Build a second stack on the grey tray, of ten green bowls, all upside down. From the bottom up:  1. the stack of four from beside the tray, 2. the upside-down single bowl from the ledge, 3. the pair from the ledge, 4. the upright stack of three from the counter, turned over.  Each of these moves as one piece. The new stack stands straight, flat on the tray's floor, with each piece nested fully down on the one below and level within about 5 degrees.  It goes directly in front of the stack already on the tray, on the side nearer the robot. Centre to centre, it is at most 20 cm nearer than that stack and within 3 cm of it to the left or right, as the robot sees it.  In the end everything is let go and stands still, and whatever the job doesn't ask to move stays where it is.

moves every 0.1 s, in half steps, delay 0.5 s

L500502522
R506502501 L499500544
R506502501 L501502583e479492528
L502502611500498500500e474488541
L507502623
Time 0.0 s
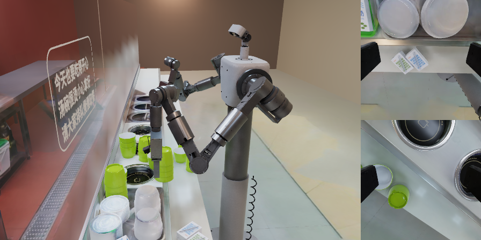C521 R473660728473596495431484570094e508646774 L478659517498600501492499600094e521640496

L512500630498498500500
L516500632e470490577
L516502632500498500500e473480566
L510508630
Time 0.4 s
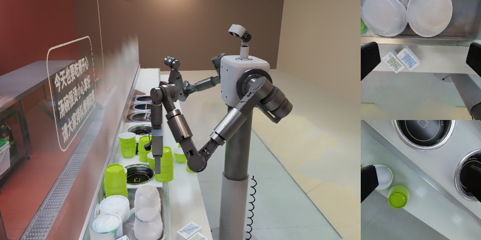C521 R473660728473596495431484570094e508646774 L479660530499600501490499599094e518640503

L508512634
L502516631e479474570
L498520631e479466564
L493524620498504498500
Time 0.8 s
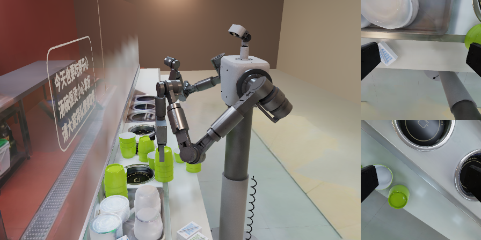C521 R473660728473596495431484570094e508646774 L481661558499600501487499599094e512639520

L494526618
L493518584
L496512556500504502500
L497506524
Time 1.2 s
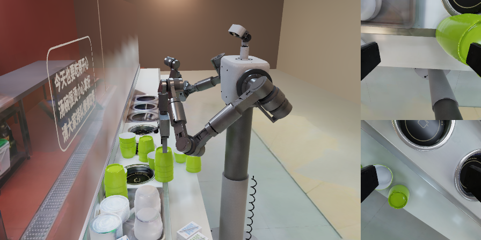C521 R473660728473596495431484570094e508646774 L482664586499600501487499599094e509636536

L500500504
L498498496
L500498496
hold
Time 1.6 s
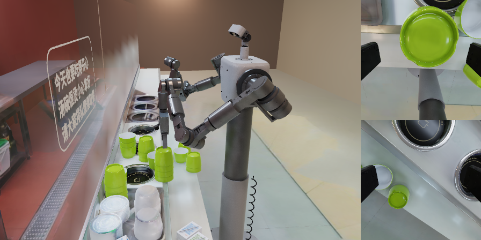C521 R473660728473596495431484570094e508646774 L481669608501600501489499599094e508633549

hold
L496514496
L495530493
L496540496
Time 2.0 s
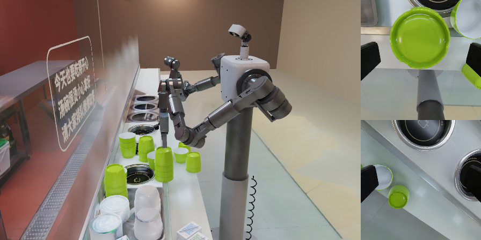C521 R473660728473596495431484570094e508646774 L481670610500600501490499599094e508632551

L498544496
L500538498
L500530498
L500516498500500500460
L500506498500500500460
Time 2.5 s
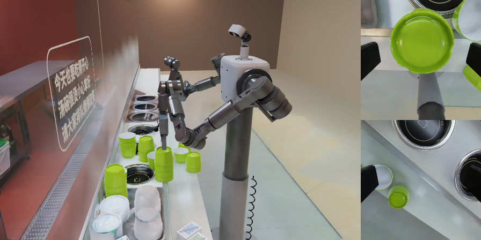C521 R473660728473596495431484570094e508646774 L480673609500600501490499599094e509634550

L500500500500500500460e505506509
L498498500500500500460e505506511
L500500500500500500460
hold
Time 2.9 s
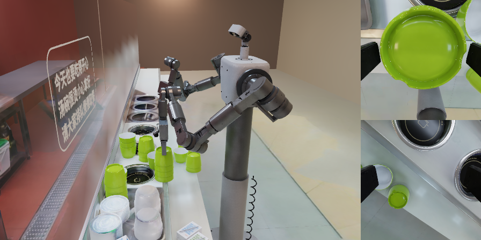C521 R473660728473596495431484570094e508646774 L480680609500600501490499599088e510638548

hold
L500478500
L500454502
L494430495
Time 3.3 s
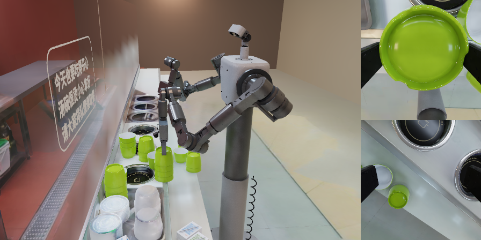C521 R473660728473596495431484570094e508646774 L480680609500600501490499599082e511638549

L489414489
L471444451
L456480417
L452496400
L452498402e487482414
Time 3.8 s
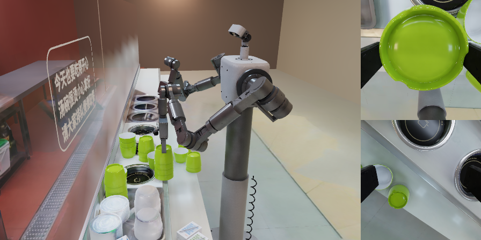C521 R473660728473596495431484570094e508646774 L480675608500600500490500599082e510636549

L452500402e491480415
L452498400
L454498403
L454498403
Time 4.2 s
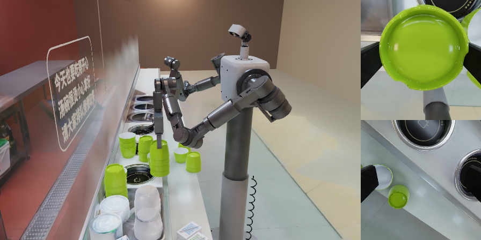C521 R473660728473596495431484570094e508646774 L474666597500600501490499599082e506631543

L454502405
L454506407
L472522441
L487536472
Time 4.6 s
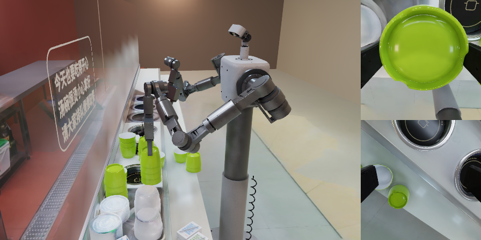C521 R473660728473596495431484570094e508646774 L464666577500600501490499600082e505628526

L497526492
L500506498
hold
hold
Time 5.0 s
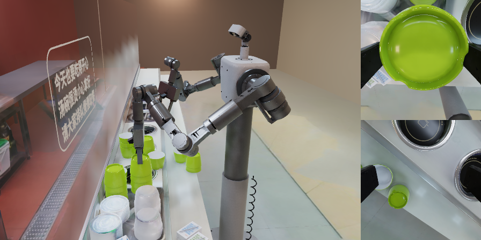C521 R473660728473596495431484570094e508646774 L455668558500600500490500599082e506625514

hold
hold
hold
L498514500
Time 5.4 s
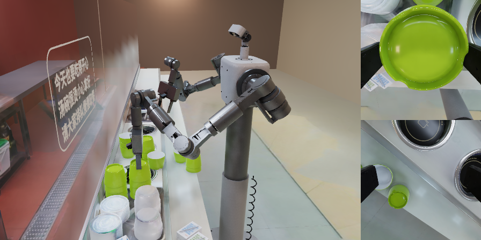C521 R473660728473596495431484570094e508646774 L454672557500600501490499599082e507627512

L496528498
L498532498
L500532500
L500528500
L500522500
L500512500500500500514
L500504500500500500512
L500502500500500500510
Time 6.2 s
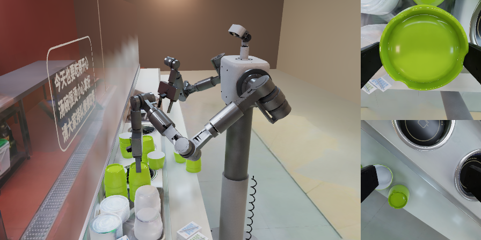C521 R473660728473596495431484570094e508646774 L454677556500600501490499599082e508629512

hold
hold
hold
R496518504496498502500 L500476500
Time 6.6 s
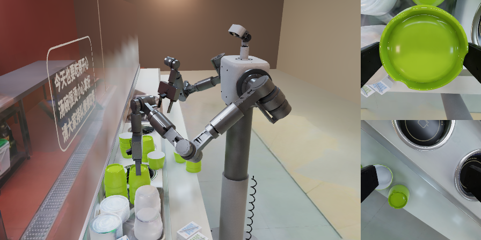C521 R473660728473596495431484570094e508646774 L453680556500600501490499599089e509630511

R491536505491494505500 L500452498
R493570513485492508500 L504428466519502508500
R494594519479490512500e653546597 L509414435539506516500
R517608526472494513500e708540608 L512418401550506523500
R537612526468496517500 L517426393560508526500
R568604525468500519500 L518432385562506527500
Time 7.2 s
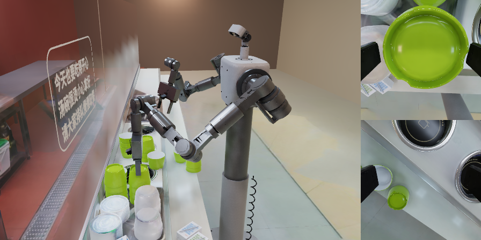C521 R473662729472596493430485569094e513648777 L453678556500600500490500599094e509630509

R588594523466504519500 L518432387564506527500
R598588528464498518500 L517432393562508527500
R599586535462494518500 L517434395558506524500
R591578536464492514500 L512448423542504517500
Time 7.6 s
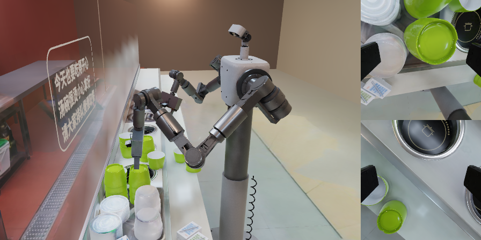C521 R472681731462589474426488567094e547655795 L455660542487594531497468595094e519631490

R557550528475498507500 L506478466517500506500
R551546528475494509500e563526440 L504484478514502505500
R538532520483494510500e542530448 L504488484510502505500
R546538521477494508500 L501494494
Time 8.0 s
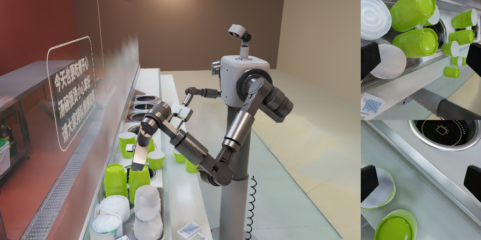C521 R488699736450571451425492566094e597649805 L458645519474567570514431571094e539637471

R559554532472486515500
R549546527475490511500
R531526515483494508500
R511510507491498505500
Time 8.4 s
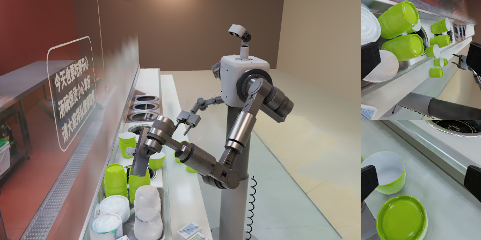C521 R502711743448557436421497562094e618646798 L459639510471552580520421558094e544638468

R502504502
hold
hold
hold
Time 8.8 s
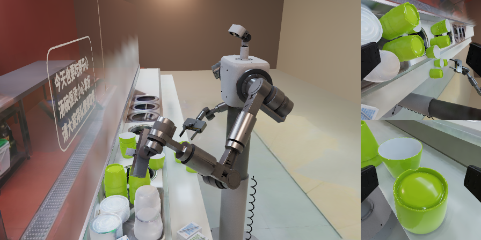C521 R513721748450542424417500555094e620653790 L459639509470552580520421558094e544638468

R490510485
R479520470
R476534461
R476546461
R484544478
R495536493
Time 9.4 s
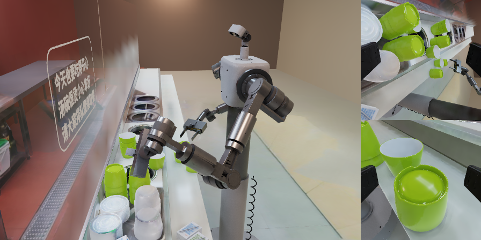C521 R513722748449539423417500555094e619655788 L459639509470552580520421558094e544638468

R500520498500500500460
R498504498500500500460
R500500500500500500460
R500500500500500500460
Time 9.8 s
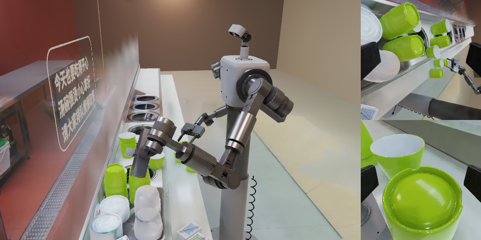C521 R508729741449538423417501555094e615660784 L459639509470552580520421558094e544638468

R500500500500500500460
hold
R500478500
R500456500
